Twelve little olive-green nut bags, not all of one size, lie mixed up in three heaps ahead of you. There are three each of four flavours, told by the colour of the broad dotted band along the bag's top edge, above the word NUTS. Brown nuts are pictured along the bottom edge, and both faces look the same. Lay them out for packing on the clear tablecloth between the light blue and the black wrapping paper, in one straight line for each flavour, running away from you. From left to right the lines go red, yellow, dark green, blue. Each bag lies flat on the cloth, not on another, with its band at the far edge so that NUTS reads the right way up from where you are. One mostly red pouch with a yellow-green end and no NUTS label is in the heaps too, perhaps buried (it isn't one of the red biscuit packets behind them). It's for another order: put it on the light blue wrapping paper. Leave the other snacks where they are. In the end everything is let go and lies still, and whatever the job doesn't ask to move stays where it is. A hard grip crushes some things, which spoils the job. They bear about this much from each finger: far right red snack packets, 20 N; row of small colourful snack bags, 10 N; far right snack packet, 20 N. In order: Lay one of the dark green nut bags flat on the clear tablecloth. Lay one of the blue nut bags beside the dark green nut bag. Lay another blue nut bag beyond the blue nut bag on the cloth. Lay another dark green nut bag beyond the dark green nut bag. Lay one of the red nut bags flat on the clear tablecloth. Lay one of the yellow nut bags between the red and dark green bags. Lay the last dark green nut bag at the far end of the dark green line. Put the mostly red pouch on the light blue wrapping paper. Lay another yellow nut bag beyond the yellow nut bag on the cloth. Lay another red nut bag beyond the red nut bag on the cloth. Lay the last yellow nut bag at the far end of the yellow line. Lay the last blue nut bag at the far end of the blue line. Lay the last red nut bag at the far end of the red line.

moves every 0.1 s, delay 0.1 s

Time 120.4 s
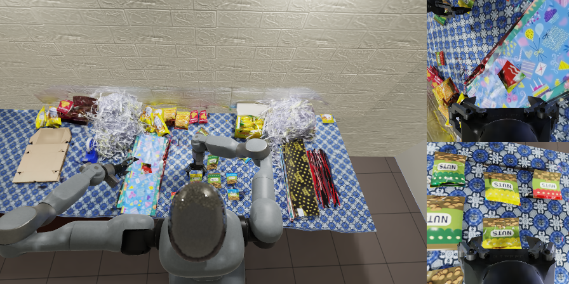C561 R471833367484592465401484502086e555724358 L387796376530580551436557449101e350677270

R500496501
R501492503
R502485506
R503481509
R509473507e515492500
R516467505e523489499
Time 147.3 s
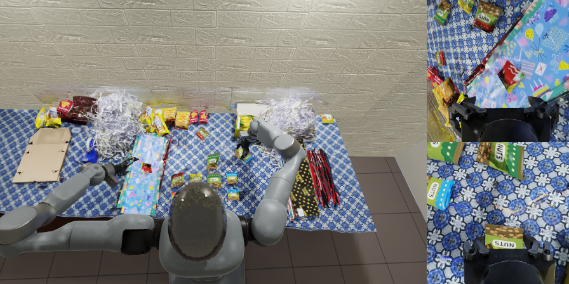C561 R541833410471595488477505597074e584706352 L387796376530580551436557449101e350677270

R491460514
R498455509
R501471504e513488494
R501489503e508500496
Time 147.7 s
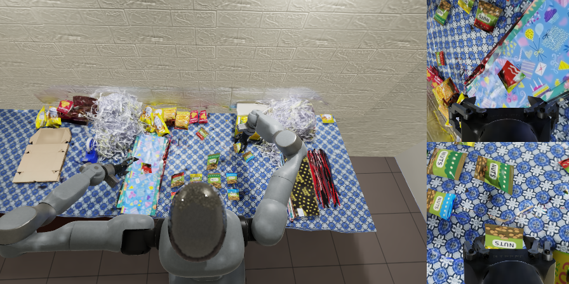C561 R538819415471595488477505597074e583699353 L387796376530580551436557449101e350677270

hold
hold
hold
hold
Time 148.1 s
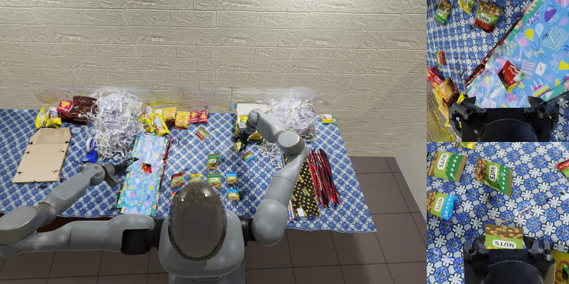C561 R538818415471595489477504597074e585699352 L387796376530580551436557449101e350677270

R492497497502496498500
R482495493504491495500
R470495489505486494500
R464498486504483493500
R464500484504482492500
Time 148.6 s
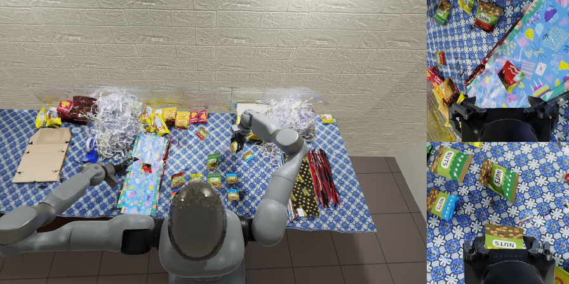C561 R531817412479597490464502593074e582695353 L387796376530580551436557449101e350677270

R464501484504483493500e478495508
R476501489502489496500e488500505
R475501489501489496500
R472502488502486494500
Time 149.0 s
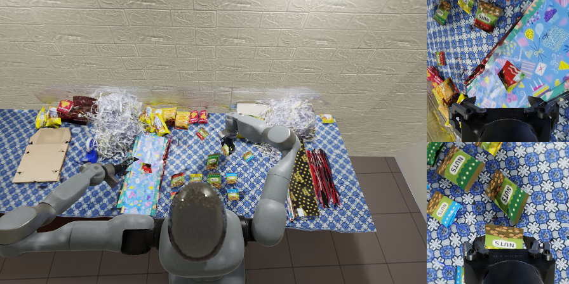C561 R520818407490599492446502584074e574693356 L387796376530580551436557449101e350677270

R474501489502489496500
R476501490502489497500e485504504
R474502490502485495500e481507505
R472501488500489498500
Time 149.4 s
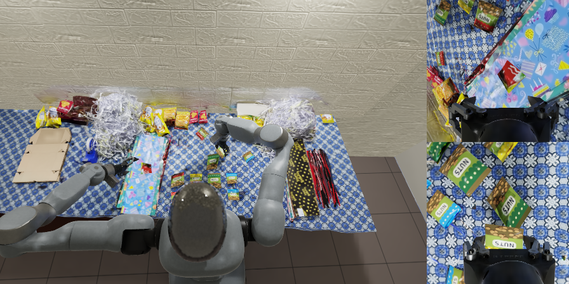C561 R511818404499600494433504574074e566692359 L387796376530580551436557449101e350677270

R472502488500488498500
R473502489501485496500
R475501489500488498500e485511503
R476501489500488498500e490515502
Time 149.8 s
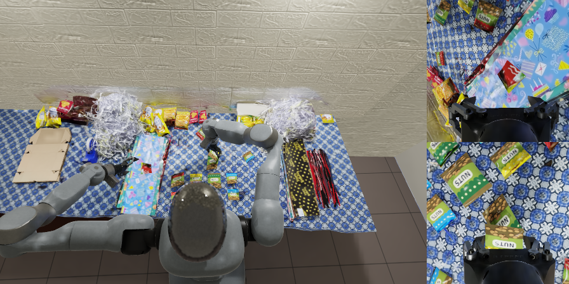C561 R500819399504600495420506560074e557694361 L387796376530580551436557449101e350677270

R472503488500486499500
R473502489500489500500
R475502490500488500500
R472502489500484499500e485516501
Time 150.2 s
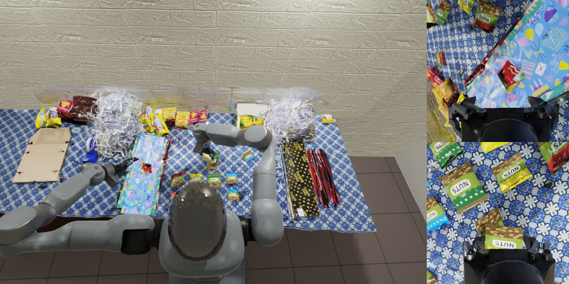C561 R491819396507600496412508546074e552698362 L387796376530580551436557449101e350677270

R475502489500488500500e490519501
R474504488499489502500
R475505490499484501500
R472510488499481502500
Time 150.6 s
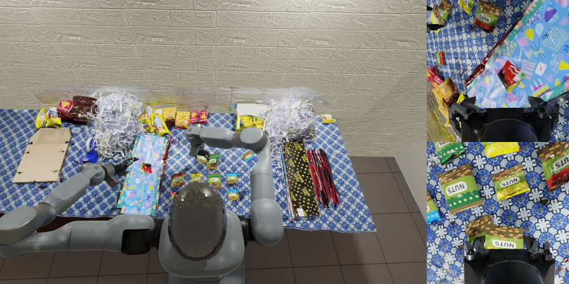C561 R482820392507600497404508528074e547703362 L387796376530580551436557449101e350677270

R478515491500481502500e492523499
R488518494500482502500e501528498
R489518492499485503500
R496510497500491502500
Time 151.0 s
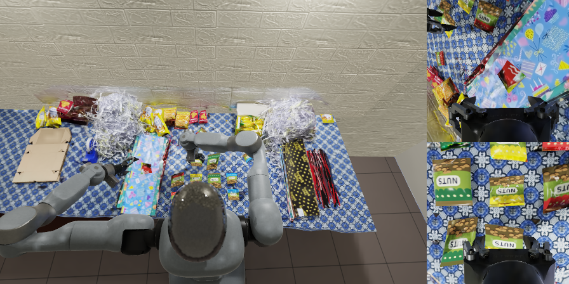C561 R474826389505600499400505500074e543710362 L387796376530580551436557449101e350677270

R499509499500496500500e504517498
R498510499500497500500e504522497
R497511496
R498507498499499501500
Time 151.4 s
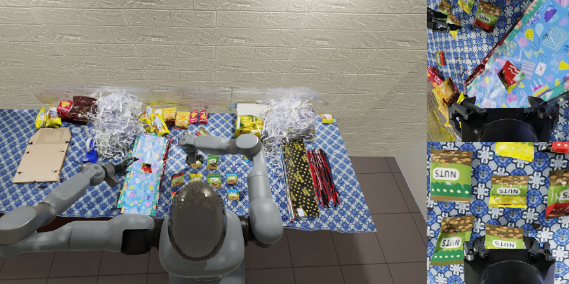C561 R473830388504600500400504493074e544716361 L387796376530580551436557449101e350677270

R499506500
R500506501e503514497
R500506500e503516497
R499507498
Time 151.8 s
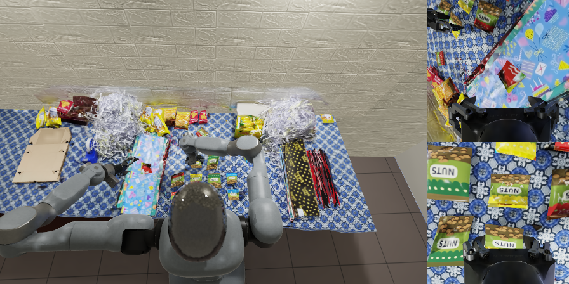C561 R473832389504600500400504492074e545719360 L387796376530580551436557449101e350677270

R500506500
R500503500500500500514
R500501499500500500512
R499501499500500500509e502507498
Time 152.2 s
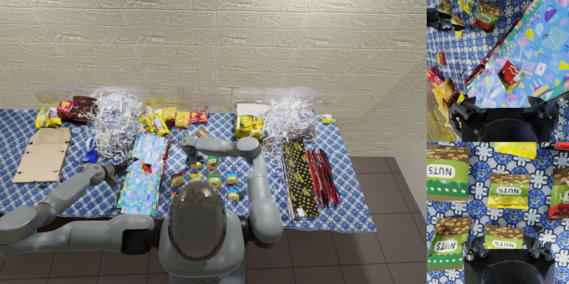C561 R473834388504600499400504492080e545722360 L387796376530580551436557449101e350677270

Re502507498
hold
hold
hold
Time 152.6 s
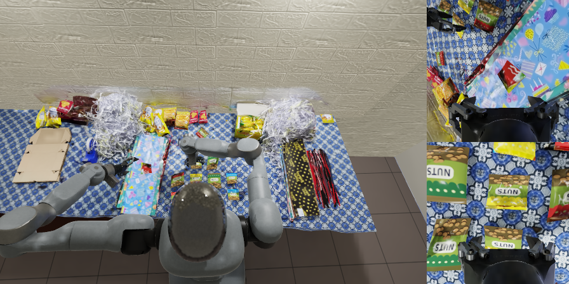C561 R472834388504600499400504492085e545723359 L387796376530580551436557449101e350677270

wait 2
R500495501
R500491500
R499484500
R498480500
R506471503
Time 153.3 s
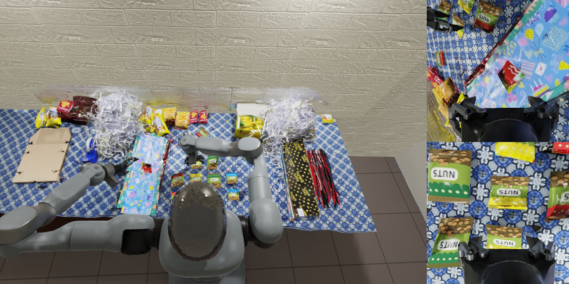C561 R473830388504600499400504492085e547721360 L387796376530580551436557449101e350677270

R515465504
R526471507501504500500
R531481506501507500500
R531488505501508500500
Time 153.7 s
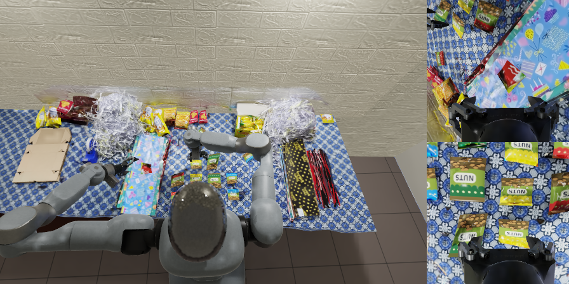C561 R480819390504600499400504496085e555715360 L387796376530580551436557449101e350677270

R531493506502509500495
R533497506502510499495
R535500506501510499494e524489496
R535500506501510500494e524487495
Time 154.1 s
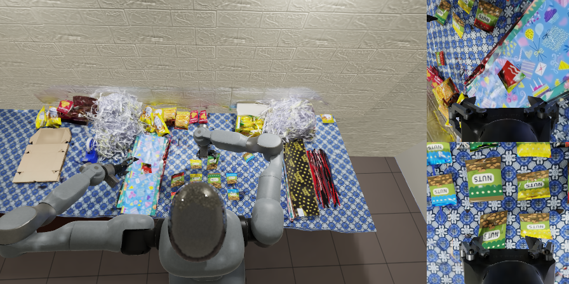C561 R493817392505600501401505510081e566712358 L387796376530580551436557449101e350677270

R537499507502510499495
R535500506501510499500
R534500506501510500500
R536500507502510500500
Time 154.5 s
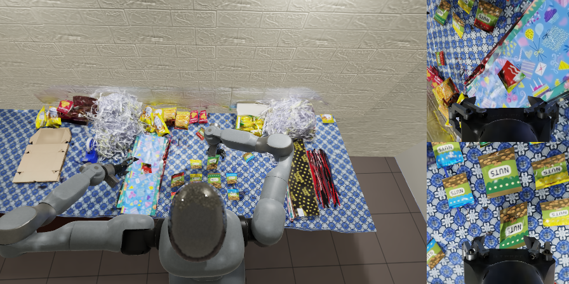C561 R507817395505600502403505524076e576709355 L387796376530580551436557449101e350677270

R535500506502510499500
R534500506501510499500e520490492
R535500506501510500500e520490491
R537499508502510499500
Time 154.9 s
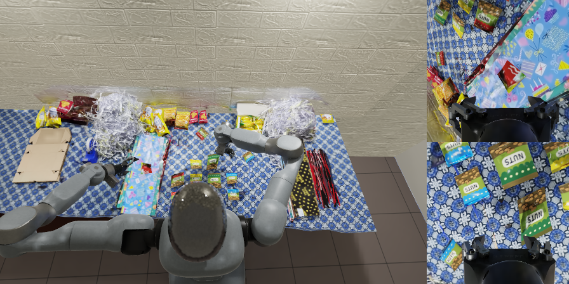C561 R523817398506600503408505540076e586706351 L387796376530580551436557449101e350677270

R536500506502510499500
R534500506502510500500
R534500506502510500500
R535500507502512500500
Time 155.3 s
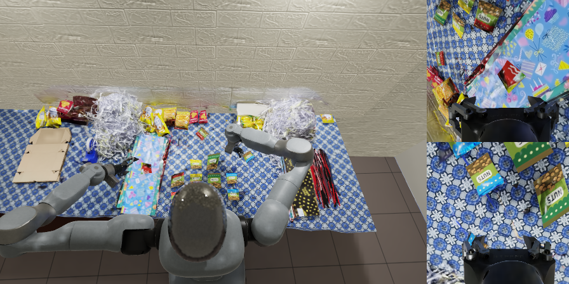C561 R536817400508600505414504551076e593705346 L387796376530580551436557449101e350677270

R533500507502513500500
R524500505501509500500
R520500504501509500500
R518500504502511500500
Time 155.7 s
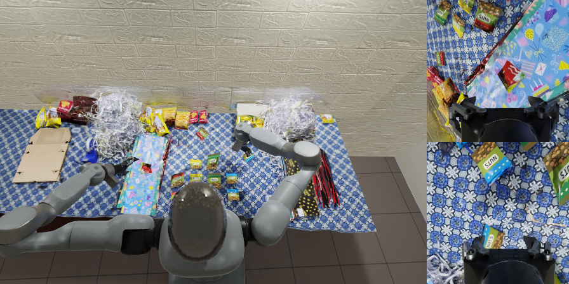C561 R547817402509599506423503564076e599705342 L387796376530580551436557449101e350677270

R517499504502510500500
R512500502502509500500
R510500502502509500500
R509501501501508501500
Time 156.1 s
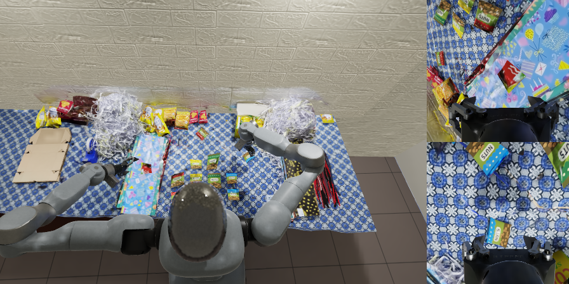C561 R554817404510599507433501574076e602705340 L387796376530580551436557449101e350677270

R506501501501506501500
R506500501501505500500
R505500500501505500500e501496500
R505500500501505500500
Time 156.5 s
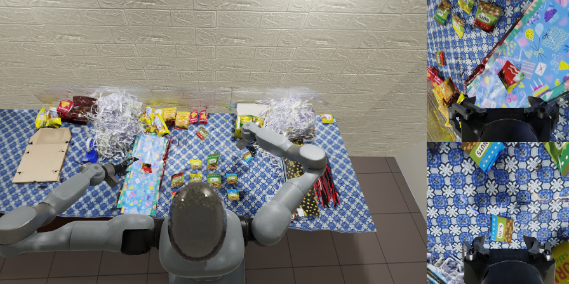C561 R557817404510599508440500580076e604705338 L387796376530580551436557449101e350677270

R506500501501505500500
R504500501500504500500
R502500501
hold
